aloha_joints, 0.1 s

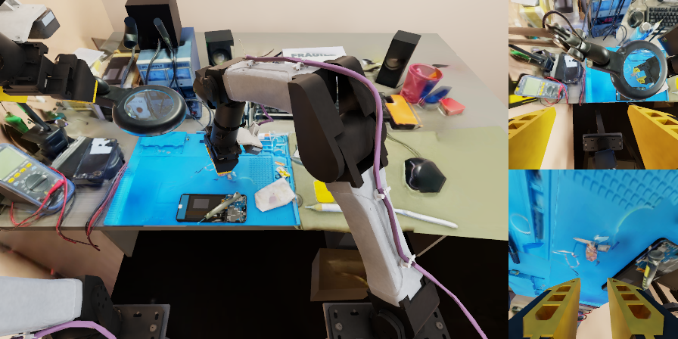R joints 38 134 112 -63 -13 105, 350 73 55, -7 24 -97, -91 -40 -3, 30. L joints 12 77 97 -84 5 12, 272 291 316, 46 0 -89, -2 -100 -1, 93. Camera -69 -14 560, 62 0 -78, -1 -100 0
[0.206, 1.339, 1.689, -1.458, 0.094, 0.206, 1.00, 0.663, 2.338, 1.960, -1.103, -0.235, 1.825, 0.32]

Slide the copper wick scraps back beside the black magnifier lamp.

[0.206, 1.339, 1.689, -1.458, 0.094, 0.206, 1.00, 0.643, 2.396, 2.049, -1.144, -0.281, 1.891, 0.33]
